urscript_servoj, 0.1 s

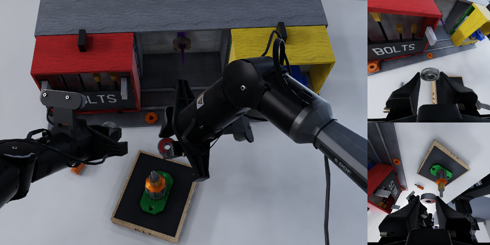R joints 40 104 -87 30 60 104, 273 46 165, -1 52 -85, -97 -21 -12, 32. L joints -12 79 -34 -82 19 72, 321 161 115, 60 -41 -68, -29 -91 29, 38. Camera -9 17 755, 48 0 -88, 1 -100 0
servoj([0.7057, 1.8236, -1.5167, 0.5226, 1.0524, 1.8144]) # right
rq_move(173) # right
servoj([-0.2162, 1.3806, -0.5910, -1.4341, 0.3259, 1.2549]) # left
rq_move(158) # left

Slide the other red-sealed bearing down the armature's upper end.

servoj([0.7242, 1.8000, -1.4838, 0.6036, 1.0592, 1.8576]) # right
rq_move(192) # right
rq_move(175) # left
